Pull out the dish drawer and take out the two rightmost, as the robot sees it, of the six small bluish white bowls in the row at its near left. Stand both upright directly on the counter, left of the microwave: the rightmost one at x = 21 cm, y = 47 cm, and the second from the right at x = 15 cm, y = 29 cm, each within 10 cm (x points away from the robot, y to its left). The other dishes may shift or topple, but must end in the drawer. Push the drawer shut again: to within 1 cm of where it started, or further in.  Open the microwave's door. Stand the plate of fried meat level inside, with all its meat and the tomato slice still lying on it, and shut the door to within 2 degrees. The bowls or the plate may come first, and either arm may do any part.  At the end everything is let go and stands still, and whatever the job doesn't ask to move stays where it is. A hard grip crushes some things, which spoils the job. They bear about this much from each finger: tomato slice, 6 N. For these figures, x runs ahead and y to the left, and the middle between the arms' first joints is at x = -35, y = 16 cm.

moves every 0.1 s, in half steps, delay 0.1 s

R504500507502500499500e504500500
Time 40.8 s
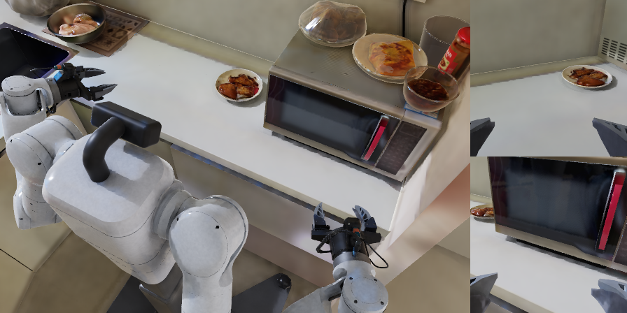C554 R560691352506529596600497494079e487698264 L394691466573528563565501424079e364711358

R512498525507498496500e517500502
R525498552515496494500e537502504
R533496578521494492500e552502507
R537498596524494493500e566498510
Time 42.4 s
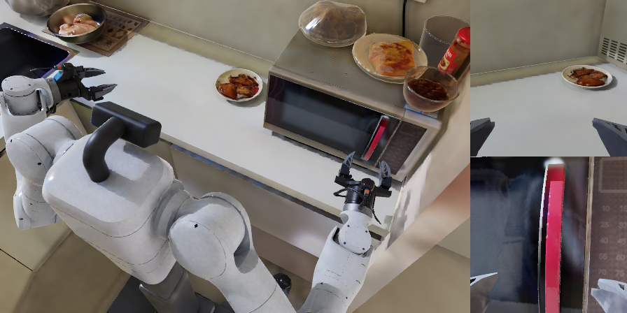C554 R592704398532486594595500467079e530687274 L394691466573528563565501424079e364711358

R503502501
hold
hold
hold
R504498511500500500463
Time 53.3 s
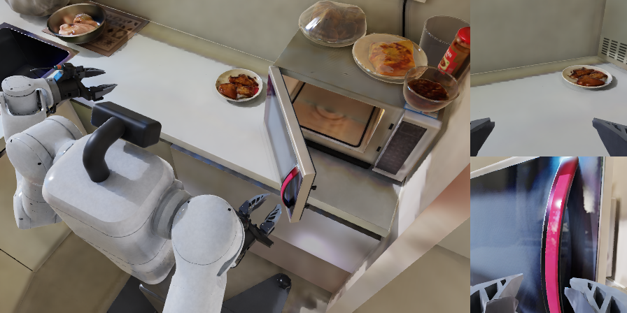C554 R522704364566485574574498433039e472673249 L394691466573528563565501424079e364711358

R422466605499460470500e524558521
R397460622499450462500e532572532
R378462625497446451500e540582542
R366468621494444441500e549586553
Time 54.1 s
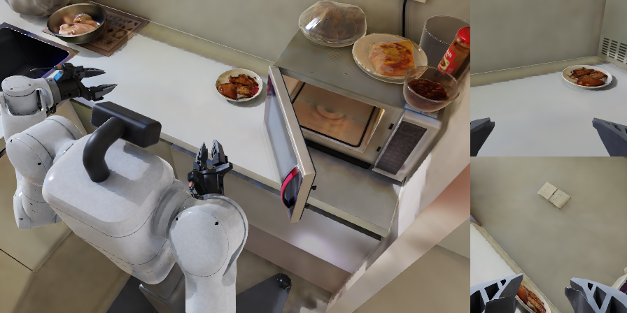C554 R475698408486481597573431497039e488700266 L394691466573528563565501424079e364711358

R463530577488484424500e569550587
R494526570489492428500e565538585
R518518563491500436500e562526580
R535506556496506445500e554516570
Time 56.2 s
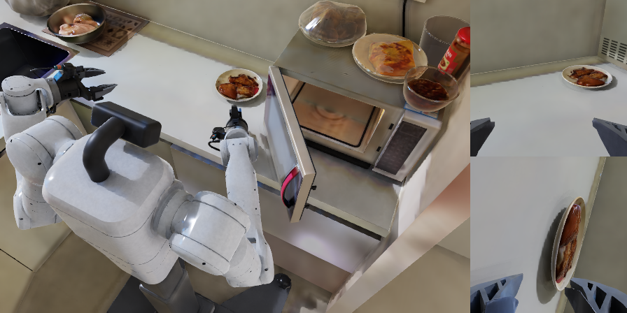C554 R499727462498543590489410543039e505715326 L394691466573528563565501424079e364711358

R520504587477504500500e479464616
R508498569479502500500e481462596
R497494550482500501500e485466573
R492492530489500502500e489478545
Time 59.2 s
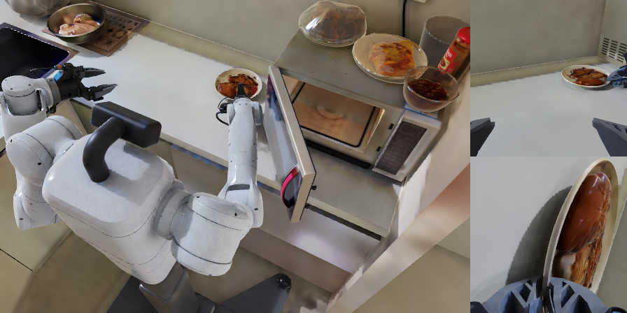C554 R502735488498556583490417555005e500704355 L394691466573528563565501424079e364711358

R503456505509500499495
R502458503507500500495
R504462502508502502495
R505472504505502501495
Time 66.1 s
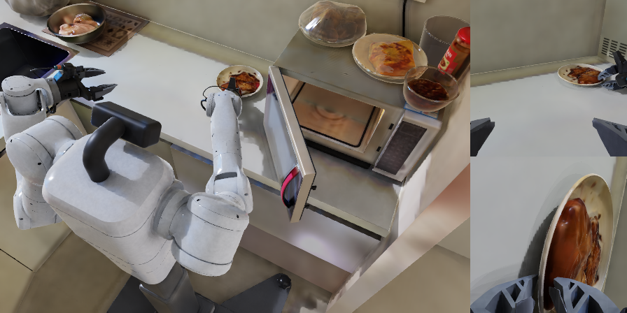C554 R496734492513559580509419558016e493700362 L394691466573528563565501424079e364711358

R503506505
R502508503
R500508504
R503508505
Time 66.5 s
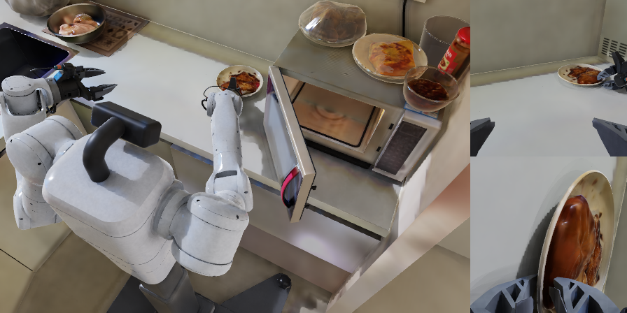C554 R496735493513559580509419558016e493699363 L394691466573528563565501424079e364711358

R503508505
R501506502e512494505
R501506497499502503491e514498501
R507508496499500498491
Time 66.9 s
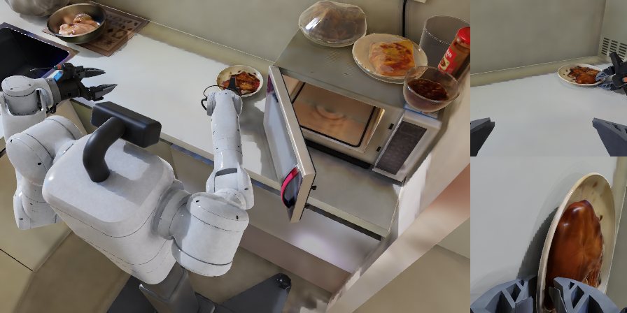C554 R496736494513559580510419558014e493698364 L394691466573528563565501424079e364711358

R507508496499500498489
R503504498500500500494
R503504498500500500495
R503504498500500500495
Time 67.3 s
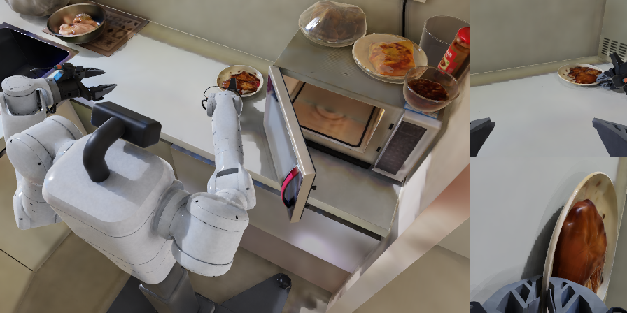C554 R496736494513559580509419558006e494698364 L394691466573528563565501424079e364711358

R503504498
R503502498
R503502498
R503502498
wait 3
R499496498506500499495
R499488498512500497495
R498478497512500497495
R497470495511500498495
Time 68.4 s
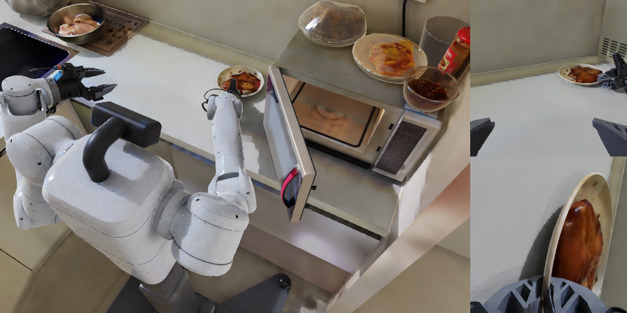C554 R497735493513555582509417555005e495700361 L394691466573528563565501424079e364711358

R496470498509500499495
R494462501506500499495
R496456500
R495452503506498499495
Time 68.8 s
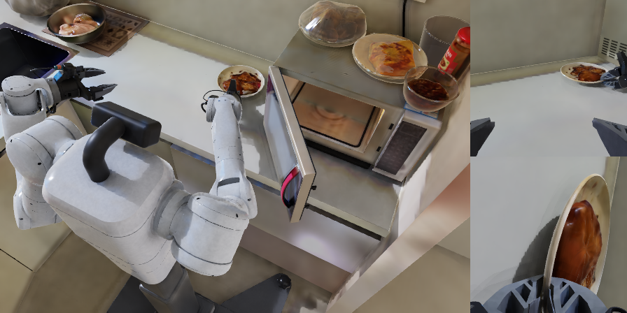C554 R496733491514554583509416553005e495702359 L394691466573528563565501424079e364711358

R496464505506500499495
R497476506
R497482506
R495482507
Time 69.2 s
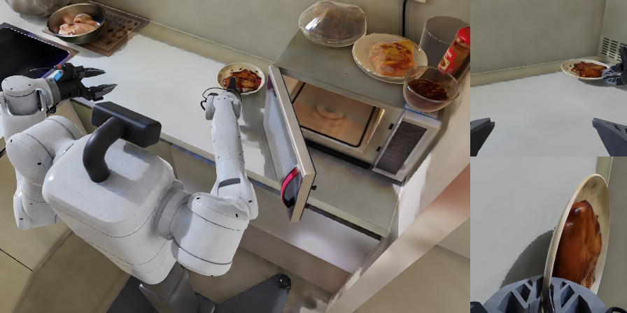C554 R496730490514553583509415553005e496702359 L394691466573528563565501424079e364711358

R495480507
R495480507
R495482507
R496488505
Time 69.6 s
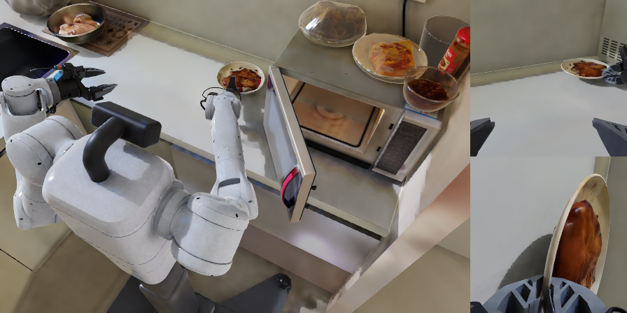C554 R496729491514553584509415552005e496702359 L394691466573528563565501424079e364711358

R498492504
R499496503
hold
hold
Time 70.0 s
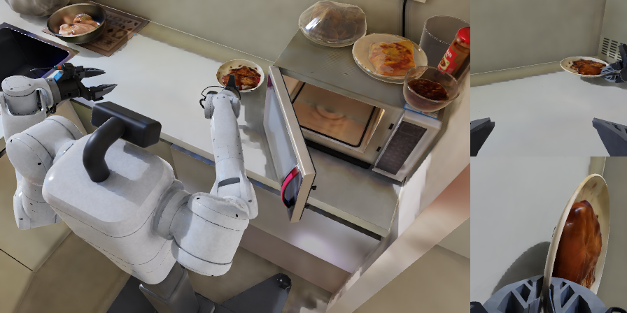C554 R496727491514552584509414551005e496702359 L394691466573528563565501424079e364711358

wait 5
R502500496e506502494
R509496488502496499495e517508486
R517492474505492497495e532518468
R519496457505490497495e546524452
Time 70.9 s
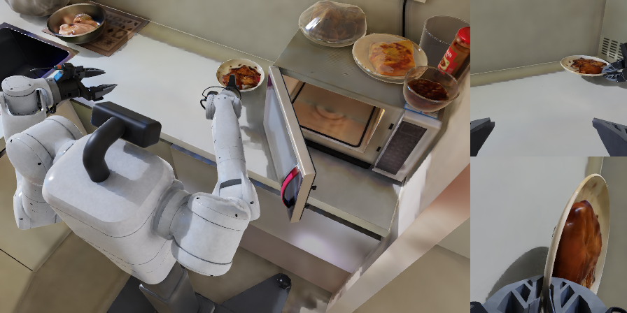C554 R496726490513550586507413550005e498703357 L394691466573528563565501424079e364711358

R513500442505486497495e556524438
R498498428505480497495e565524425
R480500410502476496495e570518413
R460504394502470496495e570512404
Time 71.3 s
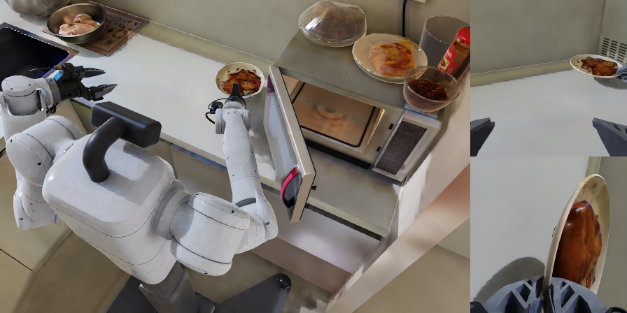C554 R497724478503546589500411546005e510707344 L394691466573528563565501424079e364711358

R439510378499466498495e569502400
R425516366493464500495e565492400
R416514359491462501495e561484405
R414514358490464503495e553476412
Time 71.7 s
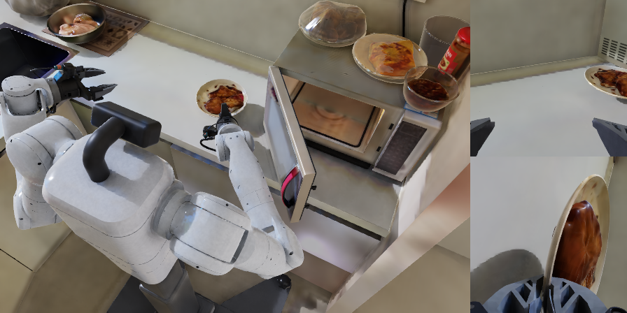C554 R484725454481547586488412546005e523707326 L394691466573528563565501424079e364711358

R419512364489466504495e545474421
R427508378489472504495e535474436
R448506405490480503495e526476453
R468506440493486504495e515484470
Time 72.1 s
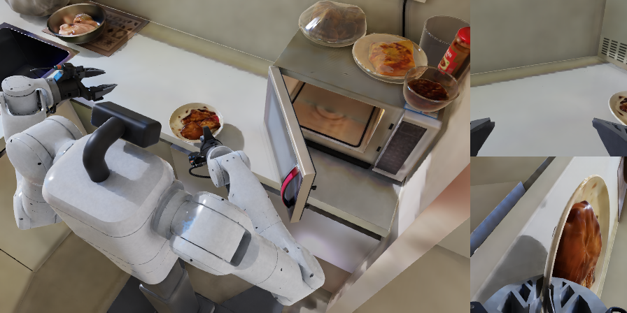C554 R468726429462552577481414548005e531702312 L394691466573528563565501424079e364711358

R489504474497494502495e506494487
R498502492
R500502496
R500502496
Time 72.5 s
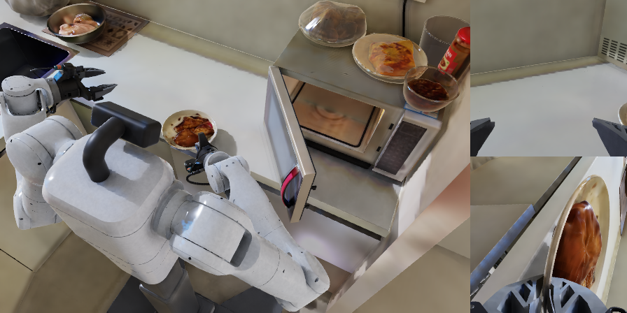C554 R465726424458553574480415549005e533701309 L394691466573528563565501424079e364711358

R500502496
hold
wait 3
R498500497502498499495e503496501
R491502489504494495495e514486501
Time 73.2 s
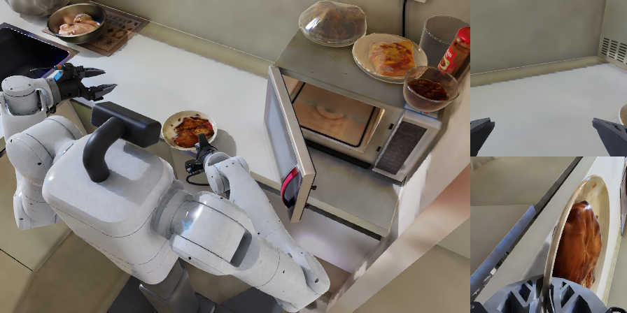C554 R465727423458553574480415549005e534700308 L394691466573528563565501424079e364711358

R484506477507486492495e531472501
R481510463509480488495e543454498
R486516448509476488495e552440493
R491524432507472489495e555426487
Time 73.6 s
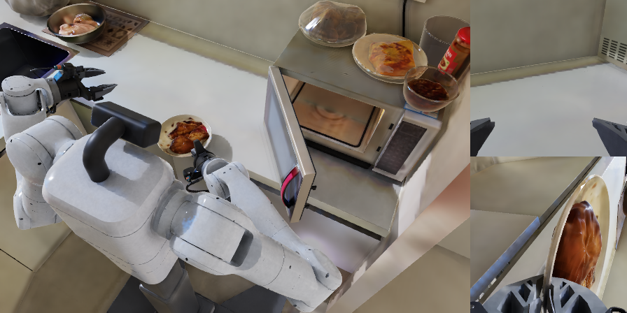C554 R462728417453551572470414541005e540693308 L394691466573528563565501424079e364711358

R504530419505474488495e553416479
R515530410502478492495e548410470
R525524407498484497495e538408462
R534518407497488499495e527410455
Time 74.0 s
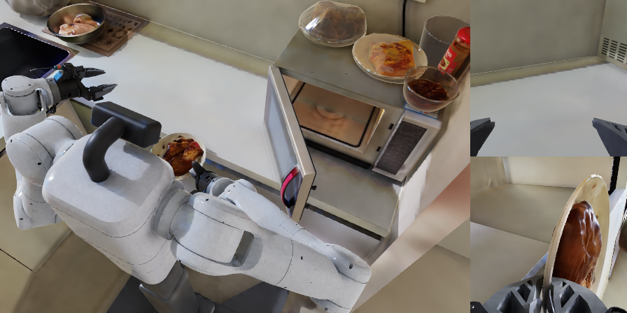C554 R462733400443551565460414532005e550677303 L394691466573528563565501424079e364711358

R538508414498494504495e517414449
R537500423495500507495e508422449
R532492435496504509495e500434452
R527488450498506508495e493448456
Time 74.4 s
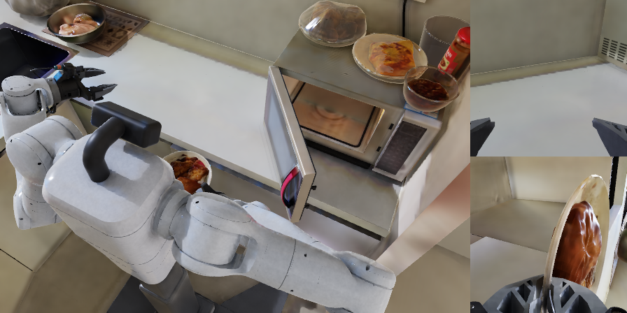C554 R468733384439549562463413532005e553661293 L394691466573528563565501424079e364711358

R519490466499506505495e492464466
R511494480e495478480
R504498491e498490492
hold
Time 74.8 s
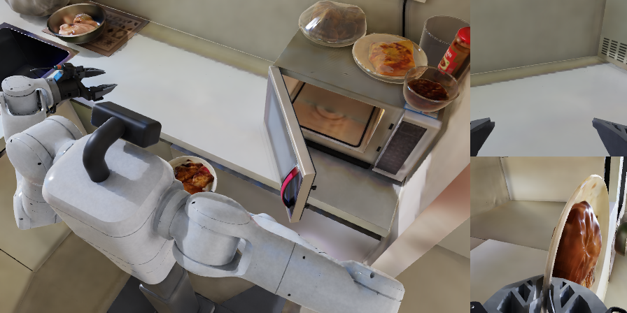C554 R472731377439547564467412534005e552654287 L394691466573528563565501424079e364711358

hold
hold
hold
R516506495500502500495e499494494
R559526487496508498495e491478477
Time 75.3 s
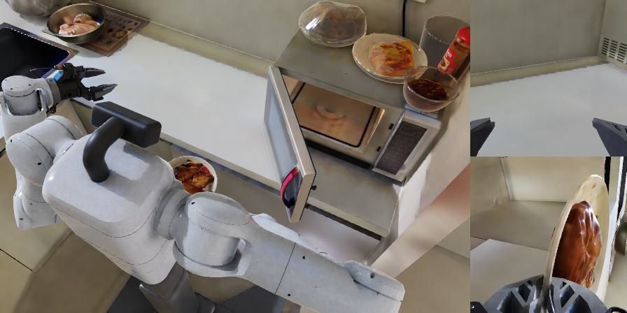C554 R472731377439547564467412533005e551653286 L394691466573528563565501424079e364711358

R623554469492516491495e481460455
R678566441488526486495e467444434
R716562410485536486495e449436419
R736542378487546489495e431436408
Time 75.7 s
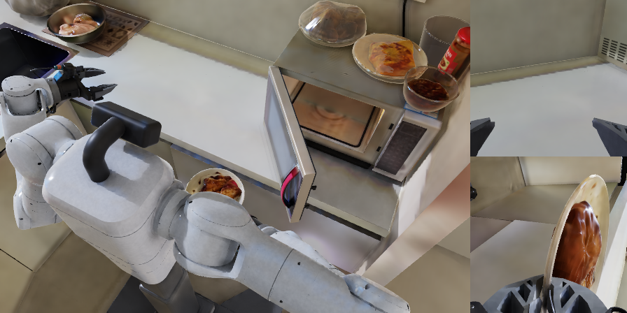C554 R497740368449553568468415542005e546645276 L394691466573528563565501424079e364711358

R732522341489554493495e414442407
R707502314493560495495e400454410
R666484300495562499495e391466420
R622474303499560503495e391480431
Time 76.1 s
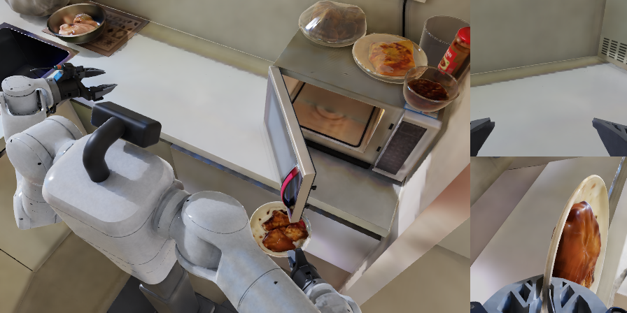C554 R540742336478558579485418556005e529634259 L394691466573528563565501424079e364711358

R581472324504554502495e403492448
R548480364504542502495e423500463
R523488415503526501495e454502480
R512496465502512499495e482502492
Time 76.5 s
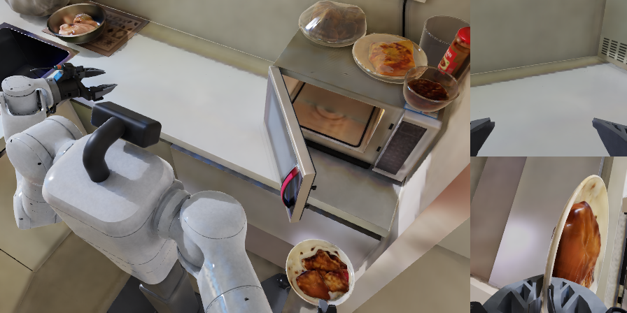C554 R554736305503555583506417555005e512632249 L394691466573528563565501424079e364711358

R506500490
R504500495
R504500495
R504500495
R504500495
R504500495
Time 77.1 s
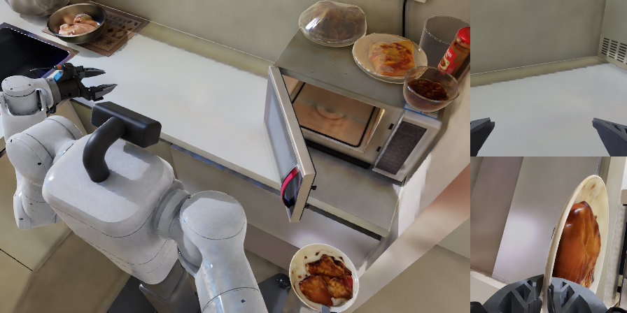C554 R554736303506555584507416554005e510632248 L394691466573528563565501424079e364711358

R502500496
hold
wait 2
R510500510499498498495e506500503
R535496540499496494495e524502509
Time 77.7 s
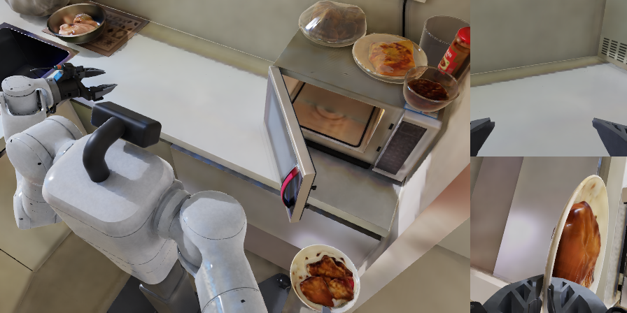C554 R555736302506555583507416554005e511632248 L394691466573528563565501424079e364711358

R565490585499492491495e547508517
R581480636502488487495e564514528
R583468676504486486495e578518538
R567454708506484490495e584520549
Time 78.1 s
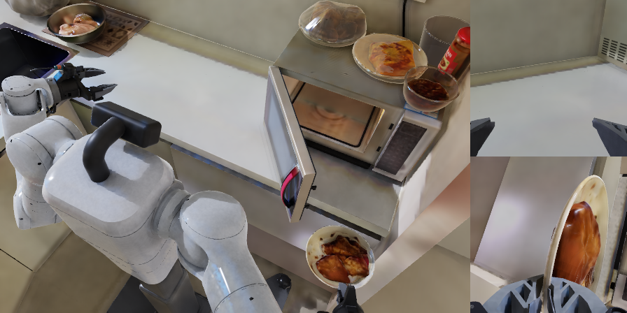C554 R570734321507555583500417556005e520634252 L394691466573528563565501424079e364711358

R541442728508482493495e586524557
R509432735511480498495e583528563
R477428724513480502495e573528566
R454428700512482505495e562526564
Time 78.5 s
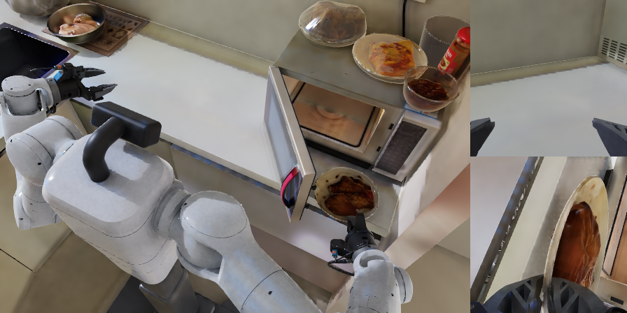C554 R577723365500551586492414551005e536639263 L394691466573528563565501424079e364711358

R439434662508484507495e549522557
R442446619506486506495e535518545
R460466571503490505495e520512527
R483484531e510506513
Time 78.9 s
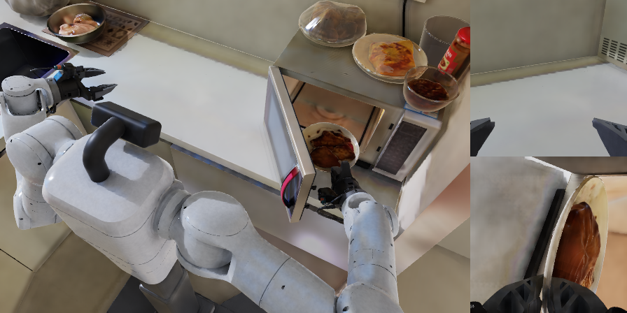C554 R567711394490547588492412547005e545643273 L394691466573528563565501424079e364711358

R496492509
R498496504
R498498504
R498498504
R498498504
R498498504
R499498503
